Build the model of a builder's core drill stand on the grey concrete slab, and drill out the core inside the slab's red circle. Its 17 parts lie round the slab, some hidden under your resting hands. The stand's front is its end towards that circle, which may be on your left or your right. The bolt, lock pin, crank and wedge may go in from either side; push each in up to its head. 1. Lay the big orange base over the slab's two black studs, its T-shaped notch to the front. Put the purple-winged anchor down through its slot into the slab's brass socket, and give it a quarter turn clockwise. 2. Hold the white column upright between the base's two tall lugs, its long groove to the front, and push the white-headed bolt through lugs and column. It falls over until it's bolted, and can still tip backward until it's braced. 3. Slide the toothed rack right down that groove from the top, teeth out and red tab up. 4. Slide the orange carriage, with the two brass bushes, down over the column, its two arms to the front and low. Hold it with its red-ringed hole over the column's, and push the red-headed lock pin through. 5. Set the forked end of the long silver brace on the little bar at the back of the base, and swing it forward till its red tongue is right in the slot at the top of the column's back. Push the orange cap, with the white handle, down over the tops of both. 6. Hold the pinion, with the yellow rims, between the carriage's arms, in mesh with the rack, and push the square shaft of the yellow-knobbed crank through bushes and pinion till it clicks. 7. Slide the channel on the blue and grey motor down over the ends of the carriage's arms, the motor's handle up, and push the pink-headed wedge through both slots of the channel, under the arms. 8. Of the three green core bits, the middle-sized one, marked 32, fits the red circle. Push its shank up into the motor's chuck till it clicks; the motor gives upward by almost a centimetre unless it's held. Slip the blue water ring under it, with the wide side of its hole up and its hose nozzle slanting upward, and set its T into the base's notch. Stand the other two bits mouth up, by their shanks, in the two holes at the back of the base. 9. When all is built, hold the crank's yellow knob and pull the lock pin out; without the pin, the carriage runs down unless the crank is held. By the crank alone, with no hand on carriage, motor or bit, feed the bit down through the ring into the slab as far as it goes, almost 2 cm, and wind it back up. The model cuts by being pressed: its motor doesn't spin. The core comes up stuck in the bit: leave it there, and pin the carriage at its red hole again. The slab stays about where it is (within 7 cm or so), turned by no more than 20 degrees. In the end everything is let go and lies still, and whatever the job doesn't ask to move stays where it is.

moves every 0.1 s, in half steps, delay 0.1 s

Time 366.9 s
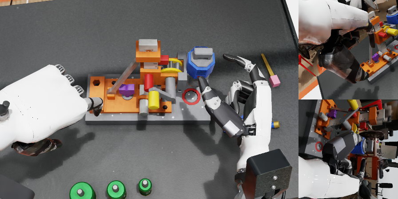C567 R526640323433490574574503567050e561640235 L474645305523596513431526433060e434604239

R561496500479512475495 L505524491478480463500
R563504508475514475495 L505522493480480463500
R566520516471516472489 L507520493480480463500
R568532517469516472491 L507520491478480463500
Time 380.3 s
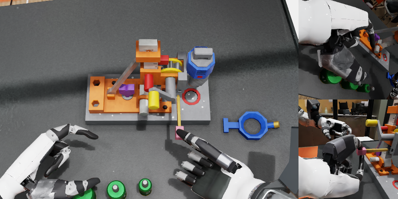C567 R514659310423488562502598521016e557641229 L479667298594533512511506401061e444628232

R505502507
R505502505
R505500505
R503500504
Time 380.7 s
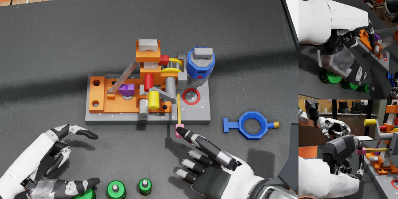C567 R515659310423489563502598520016e556641230 L479667298594533512511506401061e444628232

R503500504
R504500502
hold
hold
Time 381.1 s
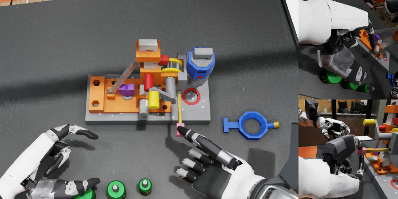C567 R515659311423489563503598520016e556641230 L479667298594533512511506401061e444628232

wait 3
R500500502
R501500504
R501500504498502502490
R501500504
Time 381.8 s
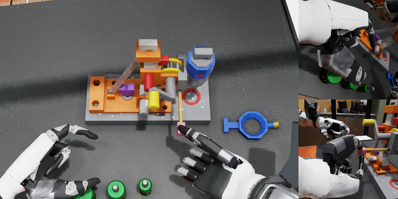C567 R515659311423490563503598520016e557641231 L479667298594533512511506401061e444628232

R501500504
hold
R499500504
hold
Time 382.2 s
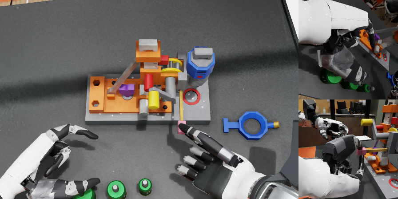C567 R516659312424489564502598519016e556641231 L479667298594533512511506401061e444628232

R499500504
R501500504
R501500506
R501500506
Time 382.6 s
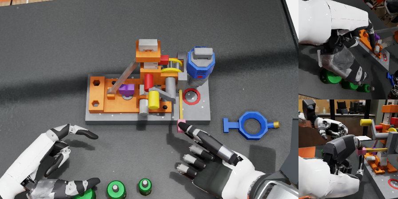C567 R515659312424489564502598519016e556641232 L479667298594533512511506401061e444628232

R501502504
hold
hold
hold
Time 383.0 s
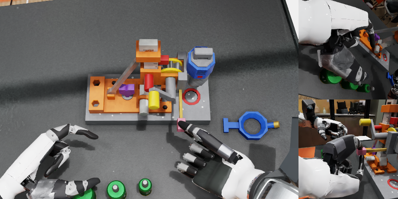C567 R515659313424489564502598519015e556641233 L479667298594533512511506401061e444628232

hold
R500500502
R499500504499500496490
R501500508
R501500508
R501500508
R499500506
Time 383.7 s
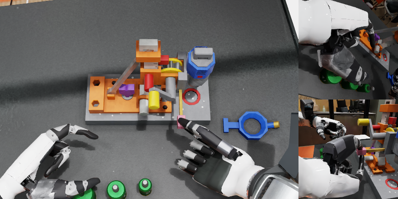C567 R515659314423491564504598518015e556641234 L479667298594533512511506401061e444628232

R499500508
R499500508
R499500504
hold
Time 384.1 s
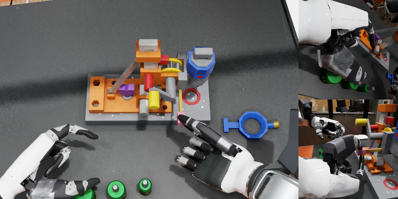C567 R515659316423491564504598518015e556641235 L479667298594533512511506401061e444628232

hold
hold
R501500506
R500500512
R500500516
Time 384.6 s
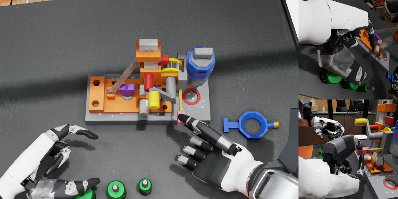C567 R515659317423491564504598518015e556641236 L479667298594533512511506401061e444628232

R500498516
R500498516
R502500516
R502498516
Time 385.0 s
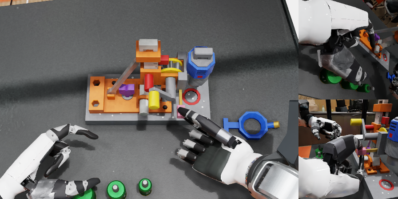C567 R515659319423492564504598518015e556641239 L479667298594533512511506401061e444628232

R502498516
R502498518
R502498518
R502498518498500502490
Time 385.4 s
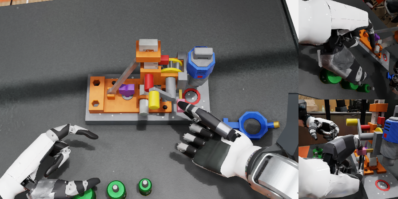C567 R515659322423492563504598518015e556641242 L479667298594533512511506401061e444628232

R502498518
R502498518
R502498518
R504496517502502500490
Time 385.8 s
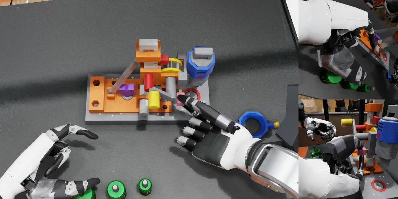C567 R515659325423492563503599516015e557640245 L479667298594533512511506401061e444628232

R506494515504504501490
R507494511
R507494511
R505494509
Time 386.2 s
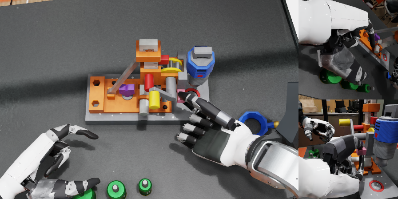C567 R516659326423492564503599517015e557640246 L479667298594533512511506401061e444628232

R505494509
R505494509
R505494509
R505494509
R503494506
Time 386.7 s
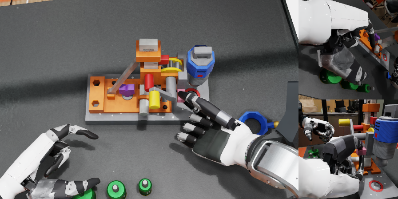C567 R516659326423492564503598517015e556640246 L479667298594533512511506401061e444628232

R503496506
R503496504
R503496504
R503496504
R502496502
R502498502
R502496502
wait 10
R500500500500500500517
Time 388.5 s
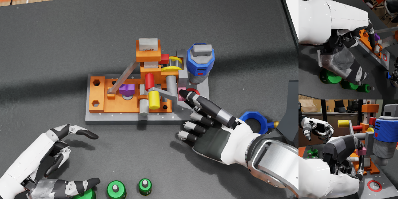C567 R516659326424491564504598517015e556640246 L479667298594533512511506401062e444628232

R498502498500500500517
R498502498500500500512
R495506493
R493508493
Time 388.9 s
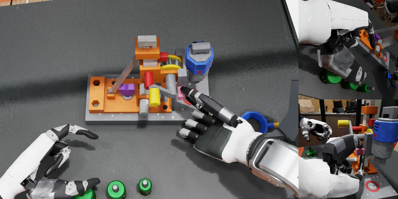C567 R517658327425490565504598518020e556640246 L479667298594533512511506401062e444628232

R493508493
R493508493
R495508493
R495506493
R495506495
R495506495
R497506496
R497506496
R497504496
R498504498
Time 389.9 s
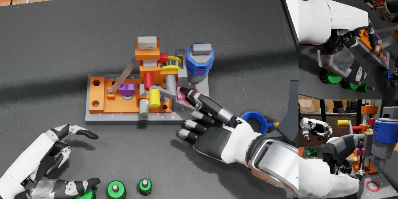C567 R517658327425491565504598518020e556640246 L479667298594533512511506401062e444628232

hold
hold
hold
hold
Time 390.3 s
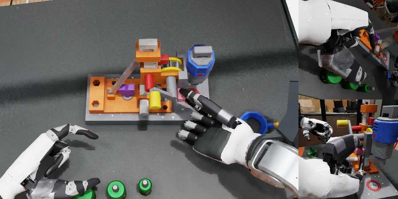C567 R516659327424491565504598518020e557640245 L479667298594533512511506401062e444628232

hold
R505500493 L503502494505510509500
R510504485 L507502489510520519500
R519504478500498500500 L510500483515530528500
R527502477 L512498481516534530500
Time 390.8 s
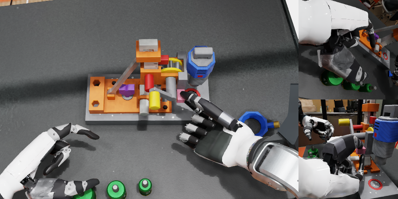C567 R517660325424492564504598518021e558640244 L479667297591540506502511401062e443626233

R531500476 L514498482516534530500
R531500476 L512498483516532530500
R520496484 L514500484516530530493
R511496493 L516498486516530530493
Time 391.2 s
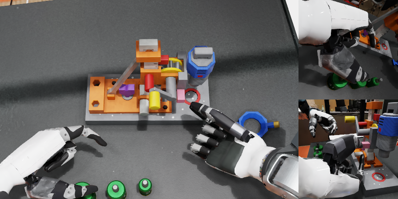C567 R522660321423492564504598517021e560640241 L481666295583556495481519404062e442623236

R506496499 L518502488516528530493
R506498499 L515502490516526532495
R508500499 L515506492514524534494
R508500499 L513506494514524536500
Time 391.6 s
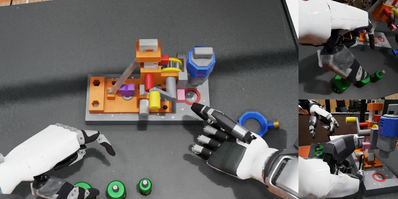C567 R522660321423491564503598518021e560640240 L483666293569572488461522410053e440620237

R506500499 L513510496514522536500
L510512497513522538500
L508514497511520540500
L508514499511520540500
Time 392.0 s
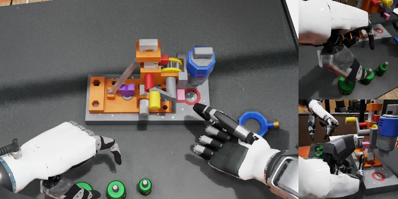C567 R523660320424491564503598518021e561640240 L484668292549586485445517418051e438616237

L504520499509520539500
L504522501509518537500
L500516502507512527500
L502512502506508519500
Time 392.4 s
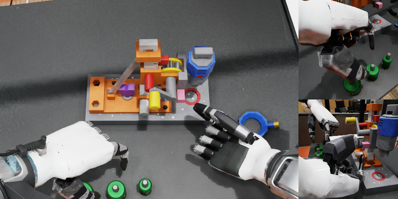C567 R523660320424491564503598518021e561640240 L485672291528595485434508425051e438615239

L501512504504508515500
L503514504504508515500
L501514504504508515500
L502514502506508513500
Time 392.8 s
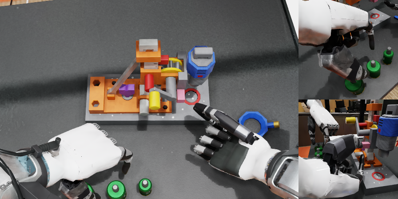C567 R523660320424491564503598518021e561640240 L485674290520597485430503428051e438616240

L501508504505506509500
L503502504503504504500
L503498506
L501496506
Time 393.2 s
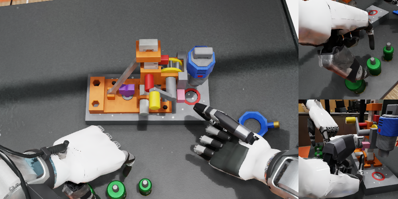C567 R523660320424491564503598518021e561640240 L485676290516598485428501430051e439616241

L501496506
L501496506
L501498506
L501498504
hold
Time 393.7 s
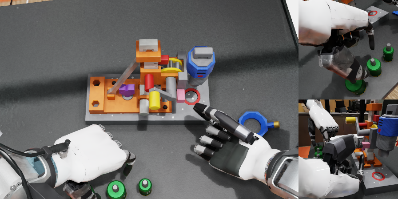C567 R523660320424491564503598518021e561640240 L485675291516598486428501431051e439616241

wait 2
L500506502
L502512500
L502518498
L503520494
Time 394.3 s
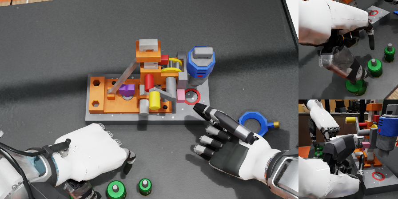C567 R523660320424491564503598518021e561640240 L485677292515598487428502430051e440617241

L503524492
L503524492
L503526490
L503526490
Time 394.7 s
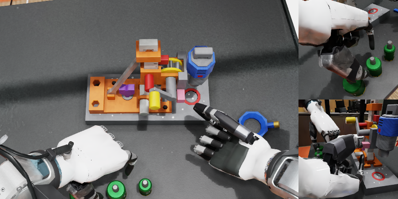C567 R523660320424491564503598518021e561640240 L486680291515598487428502430051e440618241

L503524490
L503524490
L501518490
L503512490
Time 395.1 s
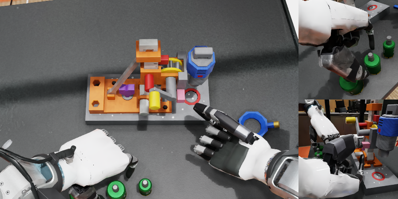C567 R523660320424491564503598518021e561640240 L486683291515598487428502430051e441619241

L503506492498500500495
L503504492498500500495
L503504492
L503504492
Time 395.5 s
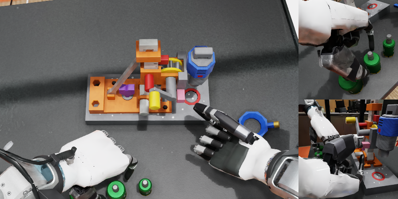C567 R523660320424491564503598518021e561640240 L486683291515598487429502430046e441620241

L501504494
L501502496
L501502496500500500460
L500500498500500500460
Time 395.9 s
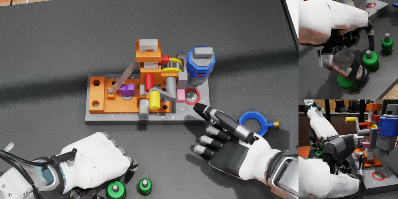C567 R523660320424491564503598518021e561640240 L486683290515598486428501430030e441620241

L500500500500500500475
L500500500500500500475
L500500500500500500475
L500482500
L500464500
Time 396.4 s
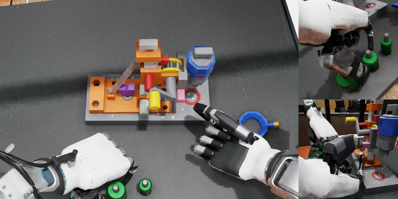C567 R523660320424491564503598518021e561640240 L486683290515598486428501430030e441619241

L502450502
L505440509
L504454513
L506472513
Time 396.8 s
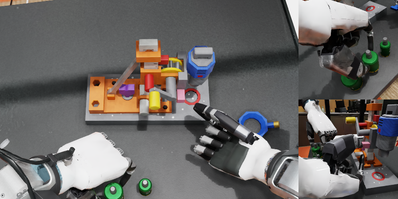C567 R523660320424491564503598518021e561640240 L485677288514598484428499431030e439617240

L504484513
L502488512
L502488512
L502488512
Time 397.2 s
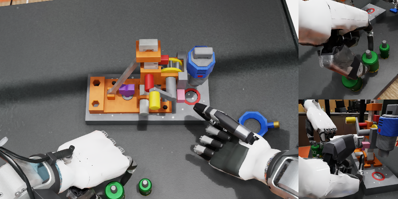C567 R523660320424491564503598518021e561640240 L486676289514598485428500431030e439616240

L501490510
L501494506
hold
hold
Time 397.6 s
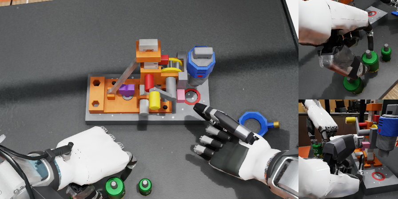C567 R523660320424491564503598518021e561640239 L486675290515598486428501430030e439616240

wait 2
R505498495511496489500
R512496487525490481500
R512492483534484474500
R508488485536482474500
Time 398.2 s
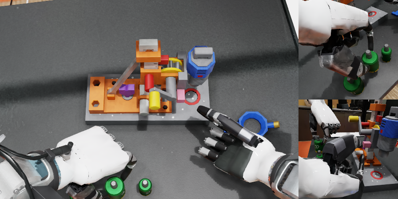C567 R524659318420491560510595528021e564639238 L486675290515598486428501430030e438616240

R505484489535482476506 L503470494506510501490
R505484489533484478506 L505442489512520503490
R505486493524488483500 L508438487512522502490
R503486492524490483506 L516434486512524503490
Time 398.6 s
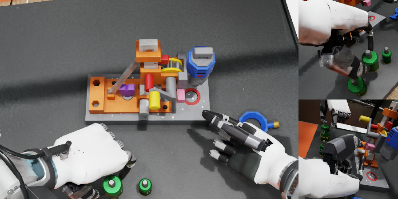C567 R525656315414492550518587546023e568637235 L486668289513599490423504436030e437612240

R505484493526490483506 L514428488511526505490
R507486493526490483505 L511426489511526505490
R507482495529488481506 L515426492511528505490
R507482493529486479506 L517426494511530507490
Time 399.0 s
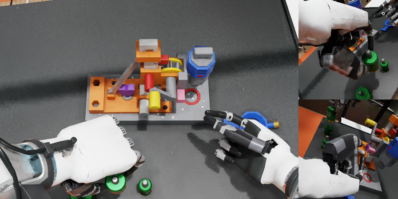C567 R525653313409493541522577560028e571636233 L490653289508600497413505452030e436607242

R507484495524490483505 L513440496509526507490
R507482495529490481506 L514442500509528507490
R507478493533488480506 L519440508511532507490
R509476491539486475508 L527438522515538506490
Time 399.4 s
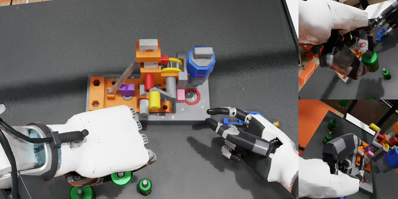C567 R525650311406496535524566571031e573634232 L493642290504600504405505468030e438603247

R507474491541484475506 L527448526515538506490
R507474491541486475507 L530470532516536504490
R507474491541486475506 L534488537516534502490
R507472491541486475508 L541510545520532501490
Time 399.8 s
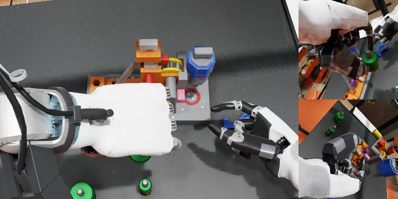C567 R525647308403502526524545586036e576632230 L502633295506599516400507493030e444602257

R509472491543486475507 L546524550526530499490
R509476491541488477507 L548540548529526498490
R509480493539490477505 L551542547531520496490
R509488495529494481500 L536534537523512495490e541544513
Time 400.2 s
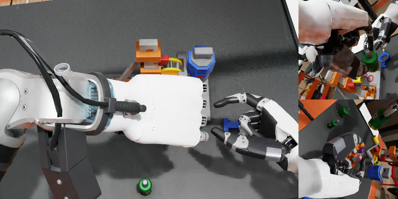C567 R525642305402508519520522595041e577631229 L513638302513595529401510513030e453606264

R509486493531494480500 L536528531520510499490e539538511
R509486493531494480500 L537518525518510498490
R509488495527494481500 L530514520514508500490
R508486497529494479500 L511510511508502501490
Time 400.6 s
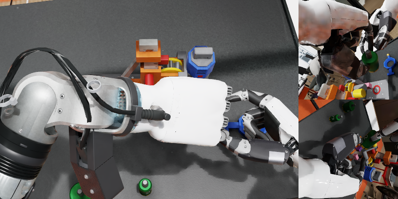C567 R525640302402514516517505599041e578631228 L520641306517591538403510521030e459612266

R511484495535494478500 L499506506
R511482493541494475500
R511482493542494473500
R509484493542494471500
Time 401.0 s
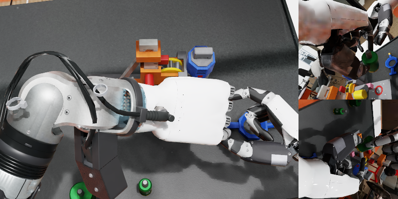C567 R525638300404524515510480597041e579630229 L520642306516590539402509520030e460613266

R509484495542494471500
R507486495542492473500
R504488497542492473500
R500492498538494475500
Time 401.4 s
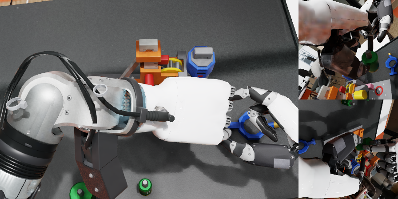C567 R524637298407532516502460592041e579630229 L520642306517590539403509520030e460613266

R496498499533496476500
R494500501529496479500
R498500504520498486500
R501500504509500493500
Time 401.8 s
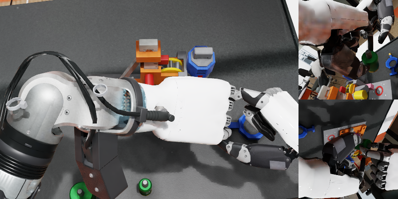C567 R522637297410540518493446584041e579630230 L520642306517590540402509520030e460613266

R505500505
R507500505
R507500505
R507500505
R505500505
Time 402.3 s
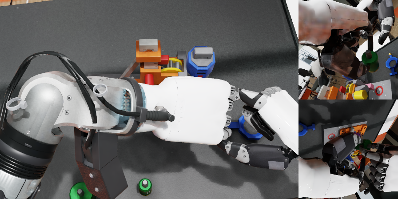C567 R522637297411541519493445583041e579630231 L520642306517590540402509520030e460613266

R504498502
hold
hold
hold
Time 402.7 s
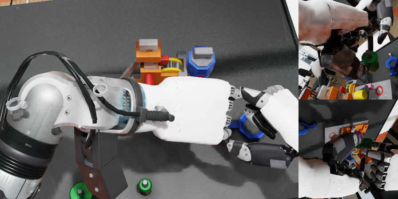C567 R523637298411541519493445583041e579630231 L520642306517590540402509520030e460613266

hold
R492504501502502502500
R485508504
R477512505
R475516503
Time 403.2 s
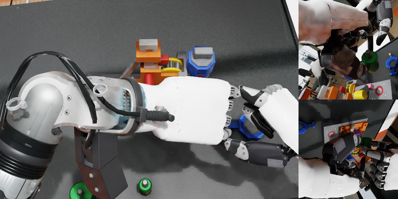C567 R521637298411539521494443582041e578631231 L520642306517590540402509520030e460613266

R484514502
R484512502
R484512502
R482512502
